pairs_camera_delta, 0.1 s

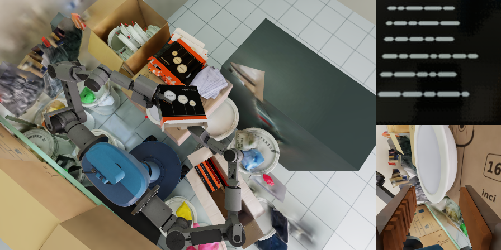R -13 1 1056, -69 -46 56, 34 48 81, 29. L -87 -85 856, 88 47 9, -34 49 80, 41. Camera 1113, 1 -22 -98

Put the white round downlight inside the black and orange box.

R: position x=-4 y=-4 z=+5 rotation rx=-0.3 ry=+0.0 rz=-0.9 grip=+1 | L: position x=+0 y=+0 z=+0 grip=-13
